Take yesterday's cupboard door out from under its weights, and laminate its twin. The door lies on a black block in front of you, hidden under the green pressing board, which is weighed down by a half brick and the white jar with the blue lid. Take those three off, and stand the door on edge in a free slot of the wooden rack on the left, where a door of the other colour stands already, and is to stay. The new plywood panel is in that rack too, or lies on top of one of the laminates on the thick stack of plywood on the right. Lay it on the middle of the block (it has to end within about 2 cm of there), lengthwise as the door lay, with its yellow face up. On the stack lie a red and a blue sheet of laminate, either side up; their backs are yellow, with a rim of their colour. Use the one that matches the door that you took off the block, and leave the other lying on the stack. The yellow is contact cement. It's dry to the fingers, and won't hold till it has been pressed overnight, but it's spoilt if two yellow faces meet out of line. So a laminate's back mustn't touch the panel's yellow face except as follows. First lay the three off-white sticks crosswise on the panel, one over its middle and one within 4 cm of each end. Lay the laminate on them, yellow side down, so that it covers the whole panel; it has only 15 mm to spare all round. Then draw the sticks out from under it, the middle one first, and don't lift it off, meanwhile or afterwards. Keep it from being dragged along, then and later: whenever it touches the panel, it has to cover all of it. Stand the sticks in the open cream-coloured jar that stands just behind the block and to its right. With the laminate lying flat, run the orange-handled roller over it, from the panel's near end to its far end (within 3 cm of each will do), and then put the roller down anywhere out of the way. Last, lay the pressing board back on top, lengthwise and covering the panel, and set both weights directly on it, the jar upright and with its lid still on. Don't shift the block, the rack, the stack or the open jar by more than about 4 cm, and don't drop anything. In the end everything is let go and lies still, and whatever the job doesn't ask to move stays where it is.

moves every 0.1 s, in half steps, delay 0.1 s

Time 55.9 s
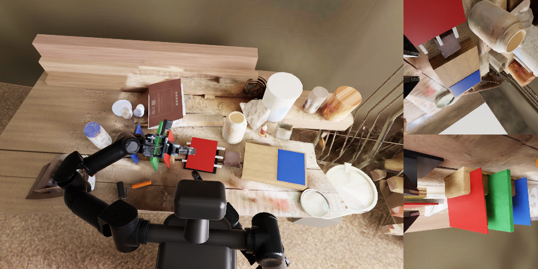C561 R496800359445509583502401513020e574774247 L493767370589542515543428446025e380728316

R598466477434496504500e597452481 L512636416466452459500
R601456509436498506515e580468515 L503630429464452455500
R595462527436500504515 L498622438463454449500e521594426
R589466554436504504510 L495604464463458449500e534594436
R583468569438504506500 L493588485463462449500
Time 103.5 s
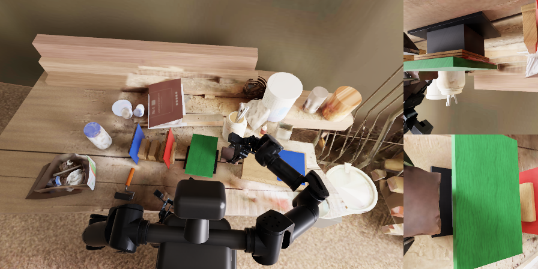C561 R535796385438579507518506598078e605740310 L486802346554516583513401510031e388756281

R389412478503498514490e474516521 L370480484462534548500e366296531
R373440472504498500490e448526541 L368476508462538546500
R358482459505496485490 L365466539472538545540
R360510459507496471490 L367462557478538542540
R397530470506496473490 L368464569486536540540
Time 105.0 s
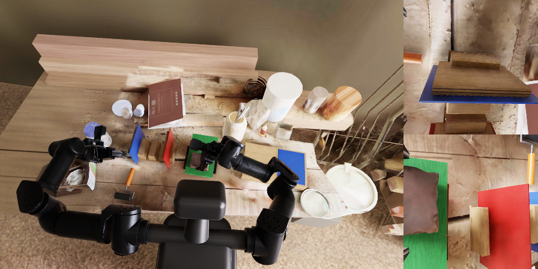C561 R497794374451587509517499599098e584745324 L390788381534591526594468490106e367715298

R504504502 L396466588526510522500e513518531
R502504502e507488505 L399468584530506521500
Re507488505 L395474584532504521500
R507500505 L395482578532502521500
R504500504 L399484578536498521500
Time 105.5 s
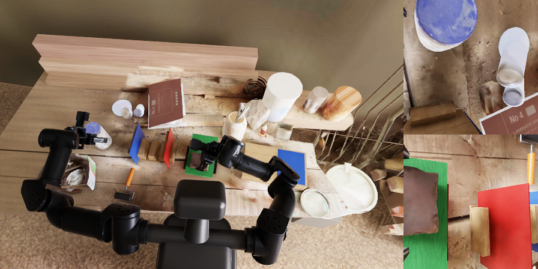C561 R497794374451587509518500598098e585744325 L362780404517585550597493478106e369719303

R504502502 L423492558529494511500
R502502502 L445502535520492502500
R502502502 L473504517510494499500
R502502502 L490506501
R502504500 L500506498
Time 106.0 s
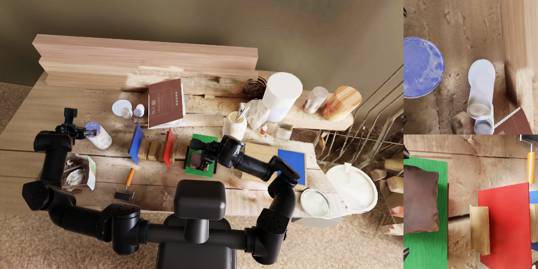C561 R497794375451587509518500598098e585744325 L350778413511576564598501482106e370721304

R502504500 L500506498
L500504498
L500504498
L498504498
L498504498
L498504498
L500504498
L500504498
L500504498
L500504498
L500504498
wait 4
L504526520
L508552539
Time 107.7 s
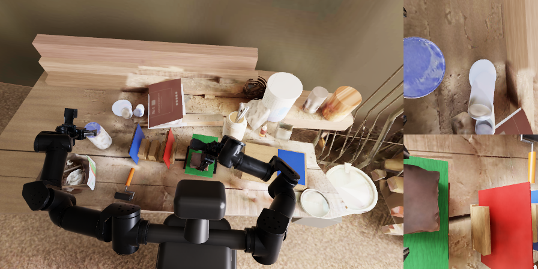C561 R497795375451587509518500598098e585744325 L349780414510577564598502483106e371722306

L516556545
L514542541
L506518524500502498460
L503502508500502498460
L496494504502500502460
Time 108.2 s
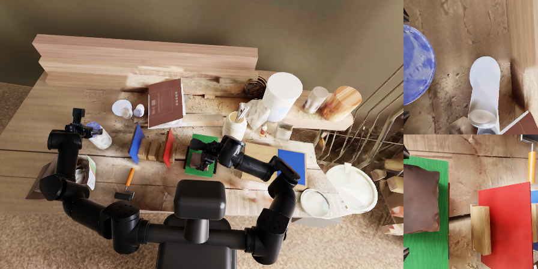C561 R497795375451587509518500598098e585744325 L352790421512577563598500481092e377728314

L500498502500500502460
L500498502500500500460
L500500500500500500460
hold
R512478499 L502468502
R524458496 L504436502
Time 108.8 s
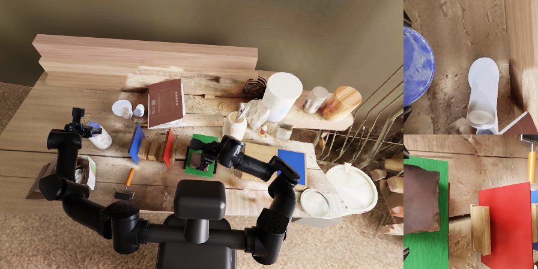C561 R498794374451587508517501598098e587743324 L352789420511578562598500482091e376727313

R534446501502498500500 L525388512510496499490
R536450501502494502500 L548358520516492498490
R567452504502490504500 L580362517518494500490
R593452505502488504500 L594378513518494500490
R619462507 L612394512516496500490e504520500
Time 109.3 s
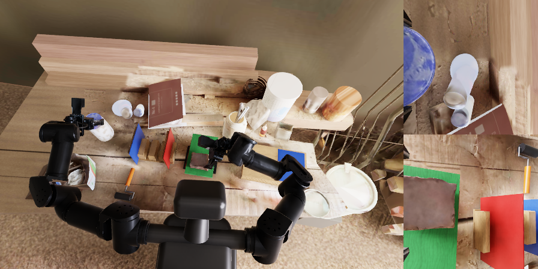C561 R511782373448585504510501599098e598735320 L367763422507572569599501489091e374723310

R625466506 L615404509516496500490e518534516
R625472506502506498500 L633414509516500497490
R623476506504512496500 L633422505514502499490
R593484503502512496500 L635430505514504499490
R562490500502510496500 L639428505514506499490e536518545
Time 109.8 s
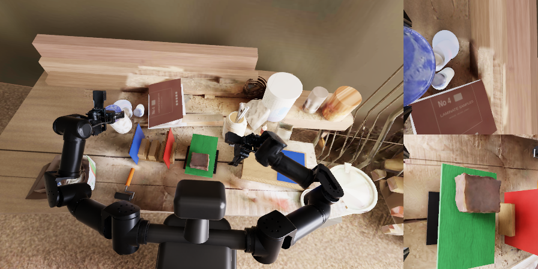C561 R538777374450586507514500599098e614726307 L395748422504568573600503491091e379730315

R528494499 L641440499510508499490e532504541
R508496499 L638448497508510501490
L642458493506512501490
L646462490504514500490
L646470488502518500490e534478545
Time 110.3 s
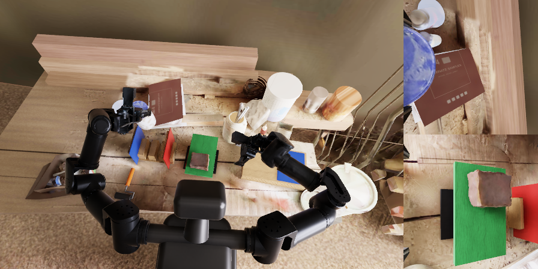C561 R544776374451587509517499598098e617724303 L434738419510565575598505483091e391733327

L647476486500518502490e534470545
L641482483498520504490
L647488478496524502490
L645498478494524501490
L642506476494526501490e558472543
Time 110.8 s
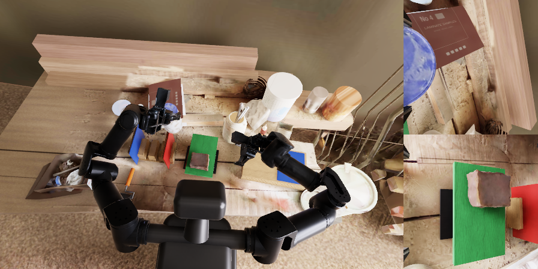C561 R543776374451587509517499599098e617724303 L471738414523569569593505464091e404730339

L638520473492528501490e556472537
L632528473490528503490
L622552474488530501490
L610570474490530501490
L569582483492520501490
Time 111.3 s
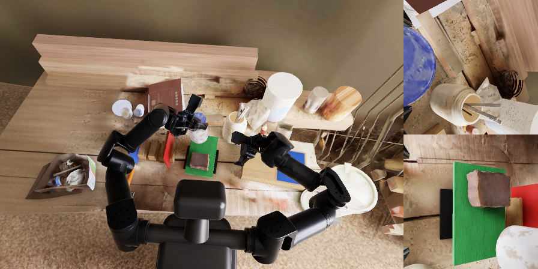C561 R543776374451587509517499599098e617724303 L503750407538575554580502440091e418729345

L539588486494512501490
L512564497e493520491
L506538495e487508493
L502508504504500498516
L500496504502500498516
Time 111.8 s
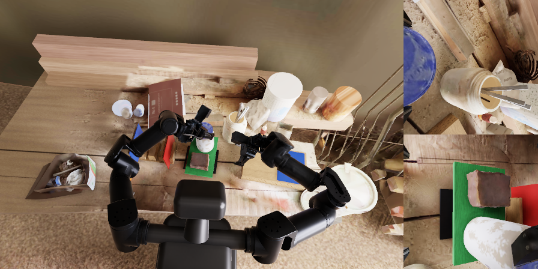C561 R543776374451587509517499599098e617724303 L508765405541577549577501436092e421734345

L500496502500500500514
L498498502500500500505
L498498502
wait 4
L489476487
L477454474
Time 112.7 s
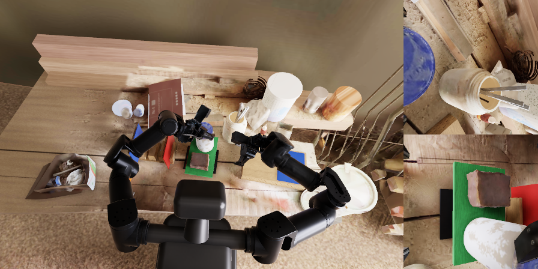C561 R543776374451587509517499599098e617724303 L507764403541577549577500436106e419734344

L462442476500498502500
L450444479498498504500
L445450491502500500500
L446456499506500497500
L468476499e465482491
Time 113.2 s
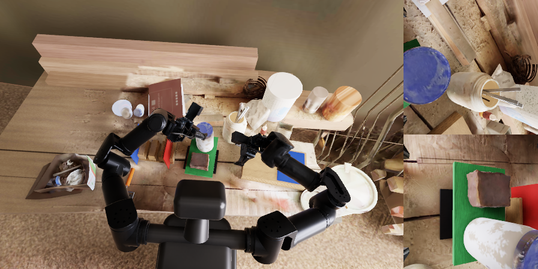C561 R543776374451587509517499599098e617724303 L495751398541577549577500436106e412729343

L490492501e484488498
hold
hold
hold
hold
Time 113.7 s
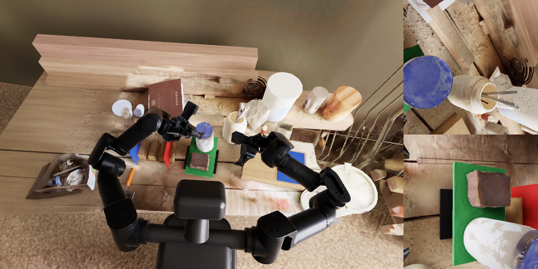C561 R543776374451587509517499599098e617724303 L494750399541577550577501436106e408728342

hold
hold
hold
hold
hold
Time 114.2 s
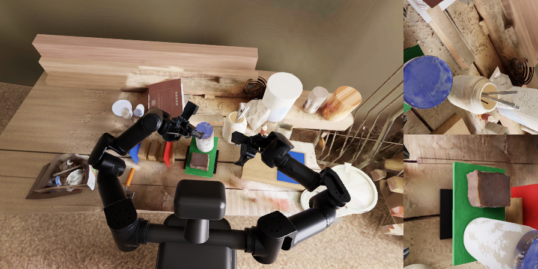C561 R543776374451587509517499599098e617724303 L494750399541577550577501436106e408728342

hold
hold
hold
hold
hold
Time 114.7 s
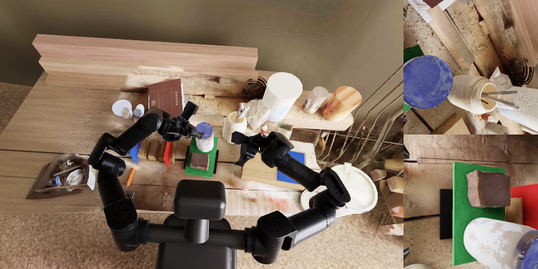C561 R543776374451587509517499599098e617724303 L494750399541577550577501436106e408728342

done
